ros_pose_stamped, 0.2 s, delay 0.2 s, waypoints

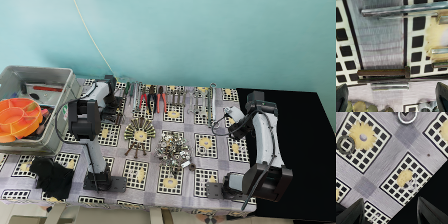R 224 -301 184, 12 11 -99, 63 -78 -1, 57. L 363 306 53, -1 -1 -100, 99 -10 -1, 94. Camera -179 -10 977, 53 2 -85, 6 -100 1
right_pose: {position: {x: 0.2236, y: -0.3015, z: 0.1836}, orientation: {x: -0.941, y: -0.330, z: -0.073, w: 0.031}}
right_gripper: {position: 0.0572}
left_pose: {position: {x: 0.3632, y: 0.3057, z: 0.0530}, orientation: {x: 0.743, y: 0.669, z: -0.008, w: 0.003}}
left_gripper: {position: 0.0944}

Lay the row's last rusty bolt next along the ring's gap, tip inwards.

right_pose: {position: {x: 0.2238, y: -0.3018, z: 0.1839}, orientation: {x: -0.940, y: -0.330, z: -0.074, w: 0.032}}
right_gripper: {position: 0.0580}
left_pose: {position: {x: 0.3518, y: 0.3057, z: 0.0325}, orientation: {x: 0.742, y: 0.670, z: -0.008, w: -0.002}}
left_gripper: {position: 0.0935}
